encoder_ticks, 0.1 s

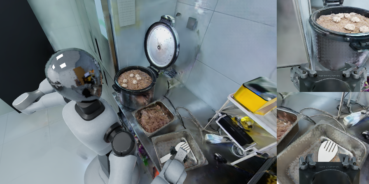R joints -147 49 95 138 64 -40 -8, 285 -416 160, 67 7 -74, 10 -100 0, 71. L joints 142 -52 -112 -123 -51 35 52, 302 450 258, 73 -32 -60, -40 -91 0, 102. Camera -105 -402 1019, 50 47 -73, 68 -73 0
374,2606,3125,3620,2780,1592,1962,71,3668,1454,772,654,1463,2441,2637,102

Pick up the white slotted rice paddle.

410,2563,2967,3662,2870,1592,2227,59,3668,1454,772,654,1463,2441,2637,102
